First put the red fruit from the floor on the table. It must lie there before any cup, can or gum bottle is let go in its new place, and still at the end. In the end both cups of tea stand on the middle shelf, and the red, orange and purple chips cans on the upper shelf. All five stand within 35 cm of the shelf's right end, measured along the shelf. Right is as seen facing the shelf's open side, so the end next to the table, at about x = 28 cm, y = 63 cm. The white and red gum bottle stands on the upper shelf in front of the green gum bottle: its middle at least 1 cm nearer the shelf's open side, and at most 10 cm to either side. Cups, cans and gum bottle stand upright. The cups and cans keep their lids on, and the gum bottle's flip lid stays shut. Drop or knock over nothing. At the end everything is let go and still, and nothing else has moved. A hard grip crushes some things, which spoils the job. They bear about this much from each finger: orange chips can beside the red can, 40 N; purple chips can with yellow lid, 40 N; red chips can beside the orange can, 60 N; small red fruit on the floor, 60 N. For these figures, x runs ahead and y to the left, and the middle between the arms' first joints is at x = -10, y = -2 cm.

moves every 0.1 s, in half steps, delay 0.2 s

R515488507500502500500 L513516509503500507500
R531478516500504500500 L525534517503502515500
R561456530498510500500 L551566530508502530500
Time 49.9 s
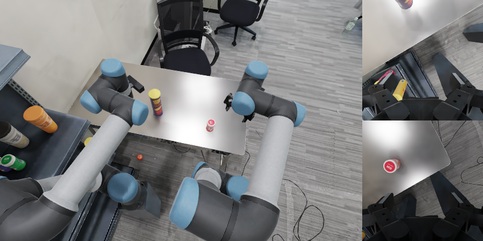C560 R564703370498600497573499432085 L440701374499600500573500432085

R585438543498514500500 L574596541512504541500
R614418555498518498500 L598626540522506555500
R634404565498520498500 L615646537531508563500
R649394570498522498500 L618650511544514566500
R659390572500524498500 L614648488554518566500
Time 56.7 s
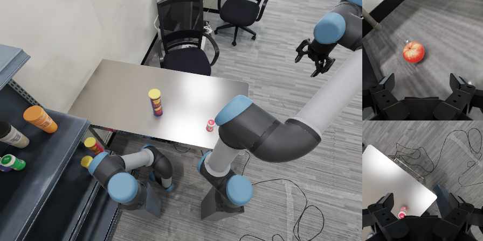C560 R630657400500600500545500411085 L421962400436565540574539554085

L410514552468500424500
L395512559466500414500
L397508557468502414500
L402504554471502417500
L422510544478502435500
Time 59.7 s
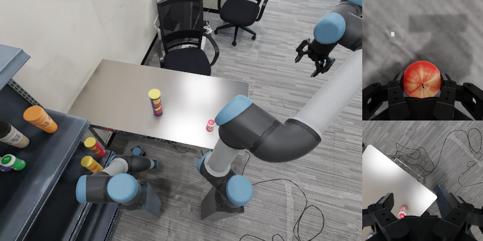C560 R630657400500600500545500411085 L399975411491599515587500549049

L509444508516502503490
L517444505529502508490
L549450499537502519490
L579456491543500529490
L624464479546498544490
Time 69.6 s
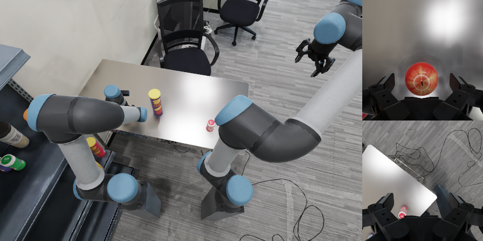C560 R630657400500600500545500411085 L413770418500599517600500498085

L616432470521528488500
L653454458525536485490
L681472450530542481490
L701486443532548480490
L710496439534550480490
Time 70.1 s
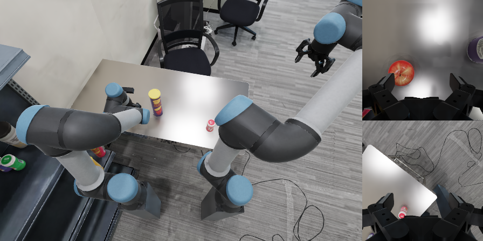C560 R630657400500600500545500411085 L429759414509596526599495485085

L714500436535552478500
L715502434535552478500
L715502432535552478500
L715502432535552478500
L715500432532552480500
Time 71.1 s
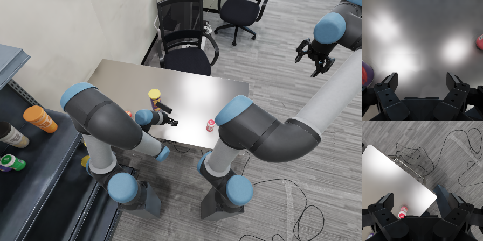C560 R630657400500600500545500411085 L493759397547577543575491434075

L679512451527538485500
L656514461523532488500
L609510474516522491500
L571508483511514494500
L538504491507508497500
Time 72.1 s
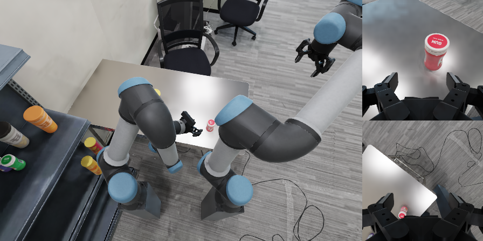C560 R630657400500600500545500411085 L526761389564565541556497417075

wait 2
L518506501500502498500
L539512499503506496500
L573526504507510495500
L598538507509512496500
L603548516507510495500
L599556523505508497500
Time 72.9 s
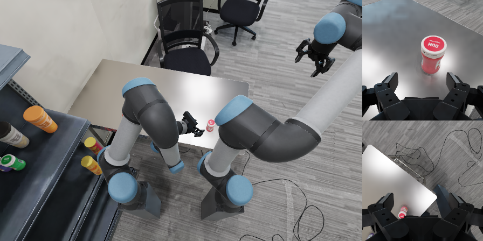C560 R630657400500600500545500411085 L530763389565564541554498416075

L582554526
L568550528
L552542524
L541536520
L526526513
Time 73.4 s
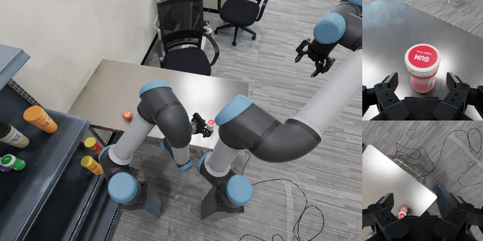C560 R630657400500600500545500411085 L544771393568561540551500414075

L517516509
L509510504500500500460
L504504501500500500460
L502502500500500502460
hold
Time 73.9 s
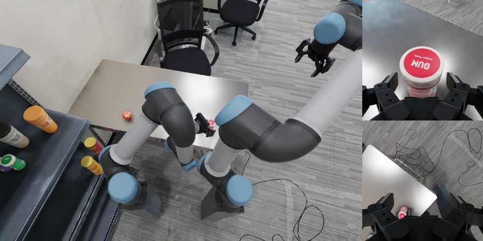C560 R630657400500600500545500411085 L548773394568561540551500414075

L500500500500500500460
L500498500500500500460
L500482500500500500460
L500466500500500500460
L487448502500500500460
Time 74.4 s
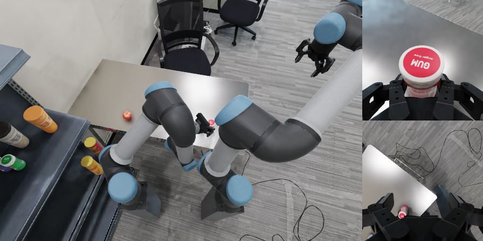C560 R630657400500600500545500411085 L548774394568562540551500414043

L475434503
L475446501
L479460502
L485476501
L492486500
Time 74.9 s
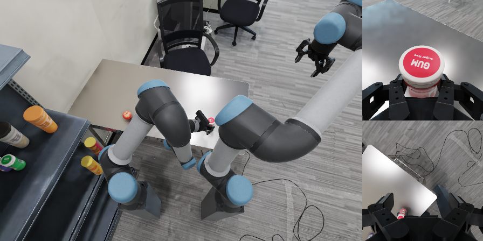C560 R630657400500600500545500411085 L546766395568562540551500414043

L494492501
L496496499
L496496499
hold
hold
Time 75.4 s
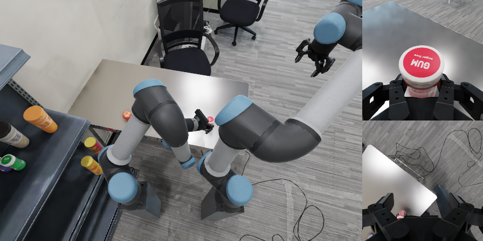C560 R630657400500600500545500411085 L545765395568562540551500414043

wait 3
L481492504500498500490
L462482507500496500490
L422464513500492500490
L389450517500488500490
L351434522500484500490
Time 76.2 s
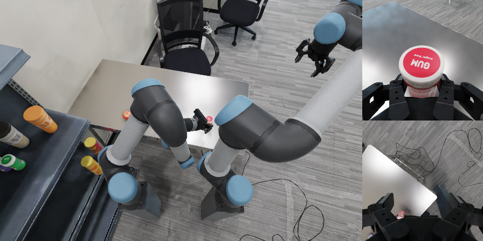C560 R630657400500600500545500411085 L542763395567562540551500414043

L324424523500480500490
L306418523500476500490
L296414521500474500490
L290414520500474500490
L289414518500472500490
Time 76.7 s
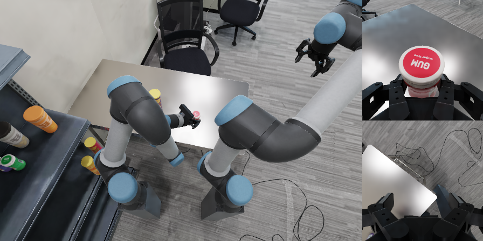C560 R630657400500600500545500411085 L521754398564562546558500419043

L287416516500472500490
L286416511500470500490
L285418507500468500490
L283418503500468500490
L283418494500466500490
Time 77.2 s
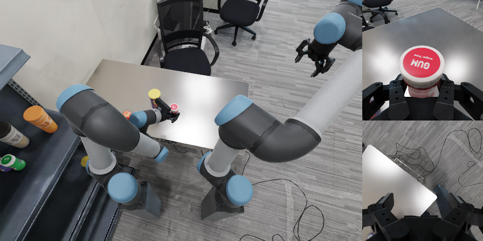C560 R630657400500600500545500411085 L486739402556561556571500429043

L282420488500464500490
L282422478498462500490
L284426468498458500490
L285430454498456502490
L285434444500454502490
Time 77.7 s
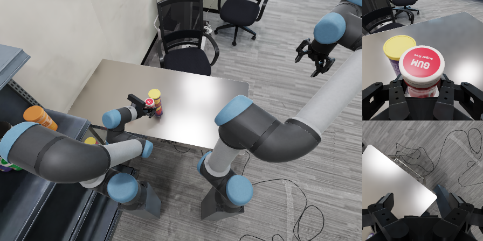C560 R630657400500600500545500411085 L453726401544561565583500444043

L287438430500450502490
L290442418500448500490
L294448405500444500490
L298454395498442500490
L305460382498438500490
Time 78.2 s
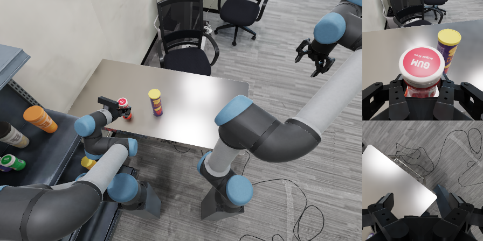C560 R630657400500600500545500411085 L420716392526561575594500467043

L309464373498436500490
L315466364500434500490
L318470357500430500490
L324472347500428500490
L329472342500426500490
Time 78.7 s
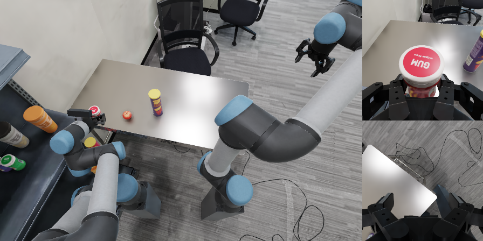C560 R630657400500600500545500411085 L391711374501561579600500499043

L334474335500424500490
L337472332500422500490
L342472327500420500490
L345472321500418500490
L350472318500418500490
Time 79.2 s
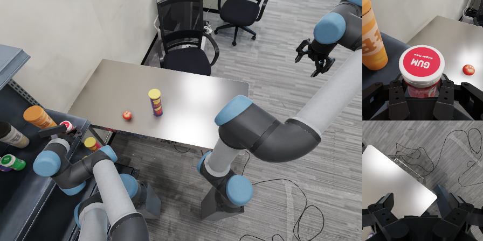C560 R630657400500600500545500411085 L366707350470561573593500538043

L353474314500416500490
L357480315500418500490
L357484315500418500490
L367498334500426500490
L378512352500432500490
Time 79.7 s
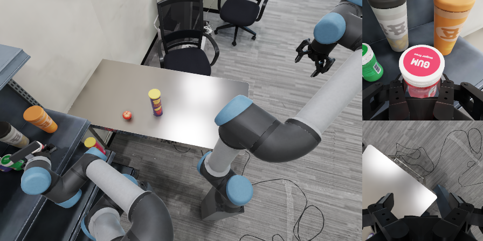C560 R630657400500600500545500411085 L346704325445561557572500570043

L396532388500448500490
L411548422500460500490
L434558452500472500490
L452564474500482500490
L472560488500490500490
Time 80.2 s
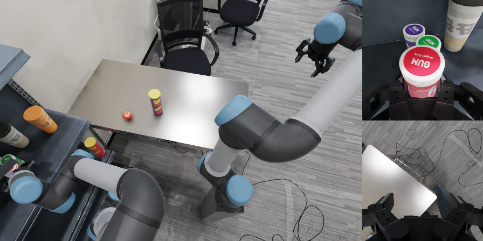C560 R630657400500600500545500411085 L327707304429561535545500590043

L485556495
L493540497
L496528497
L498516498
L498510498
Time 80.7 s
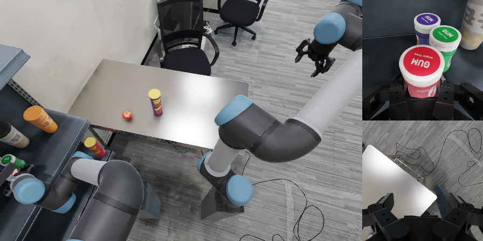C560 R630657400500600500545500411085 L324714303428561532541500591043

L498506500
L498506500
L498504500
hold
hold
